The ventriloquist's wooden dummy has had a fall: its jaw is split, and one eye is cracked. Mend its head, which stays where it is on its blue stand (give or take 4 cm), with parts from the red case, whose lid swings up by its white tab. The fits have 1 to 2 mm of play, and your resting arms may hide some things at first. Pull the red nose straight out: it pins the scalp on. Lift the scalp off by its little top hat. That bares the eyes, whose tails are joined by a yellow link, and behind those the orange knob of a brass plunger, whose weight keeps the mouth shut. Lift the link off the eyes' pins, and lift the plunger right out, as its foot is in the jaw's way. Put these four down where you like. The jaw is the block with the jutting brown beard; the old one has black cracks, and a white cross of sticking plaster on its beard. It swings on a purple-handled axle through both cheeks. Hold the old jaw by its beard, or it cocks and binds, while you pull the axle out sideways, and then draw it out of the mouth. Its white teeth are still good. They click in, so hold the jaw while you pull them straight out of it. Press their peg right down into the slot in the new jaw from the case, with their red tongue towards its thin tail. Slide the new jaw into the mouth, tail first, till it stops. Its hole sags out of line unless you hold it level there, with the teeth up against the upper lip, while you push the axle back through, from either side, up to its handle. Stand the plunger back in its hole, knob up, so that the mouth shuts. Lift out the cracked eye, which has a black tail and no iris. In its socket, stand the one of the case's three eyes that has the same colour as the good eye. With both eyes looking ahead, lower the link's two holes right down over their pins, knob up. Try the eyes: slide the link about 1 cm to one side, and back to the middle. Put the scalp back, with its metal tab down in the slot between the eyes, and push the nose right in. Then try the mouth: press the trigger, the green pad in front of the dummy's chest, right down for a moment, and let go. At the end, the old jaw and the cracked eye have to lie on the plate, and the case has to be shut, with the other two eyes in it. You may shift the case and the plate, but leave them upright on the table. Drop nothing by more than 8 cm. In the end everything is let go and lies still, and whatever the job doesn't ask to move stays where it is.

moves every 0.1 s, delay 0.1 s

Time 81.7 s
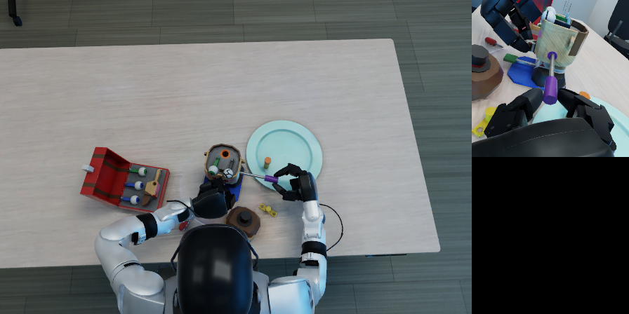C570 R526746319408530524515470594016e543724250 L485748312514562577598499482023e428706270

L499500492
L499500492
L499500492
L499500492
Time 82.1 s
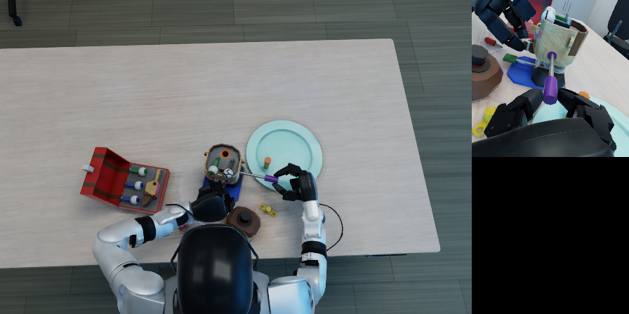C570 R526746320408530524515470594016e543724250 L484748310514562577598500482023e427706269

L498500491
L499500492
L499500492
L499500492
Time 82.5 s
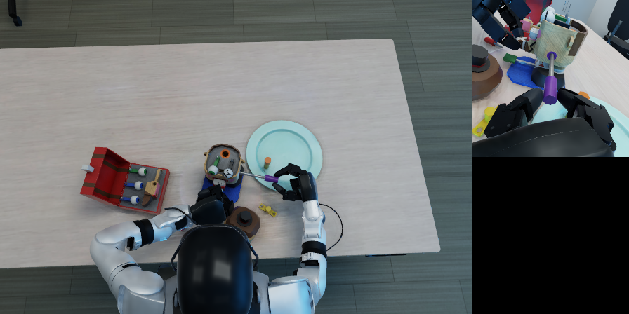C570 R526746320408530524515470594016e543724250 L484748308514562577598500482023e426706268

L499500492e498496502
L499500495e500496503
L500500497
L500500498
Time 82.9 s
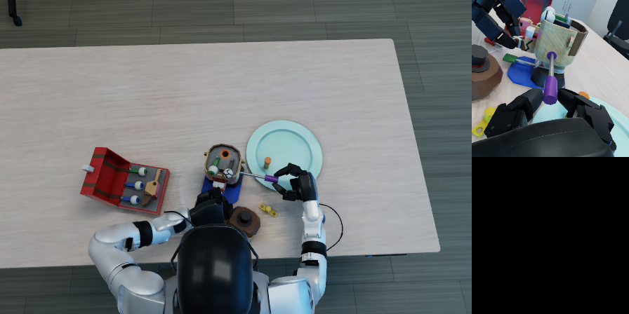C570 R526746320408530524515470594016e543724250 L483748306514561578598500482023e425705268

hold
hold
hold
hold
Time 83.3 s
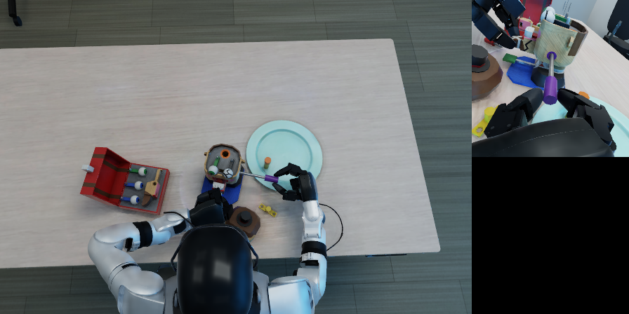C570 R526746320408530524515470594016e543724250 L483748306514562577598500482023e425705268

hold
R500500500500501501520 L499500494
R500500500500500501520 L498501489
R508497497500500501517 L495501477
R514496493499499500511 L493501468
R519493491499497499509 L493500462
